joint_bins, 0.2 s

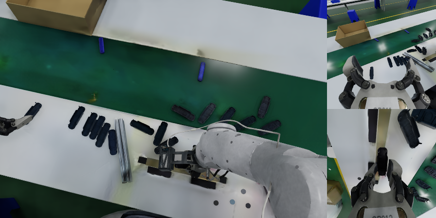R joints 39 -94 -71 -107 10 -23 6, 339 -57 43, -4 25 -97, 99 14 -1, 27. L joints 108 -73 -145 -119 18 -50 -66, 357 440 249, 89 -37 -26, -39 -92 -1, 126. Camera 135 -21 975, 37 9 -92, 23 -97 0

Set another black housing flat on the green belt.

129 128 128 128 128 128 128 23 128 128 128 128 128 128 128 255
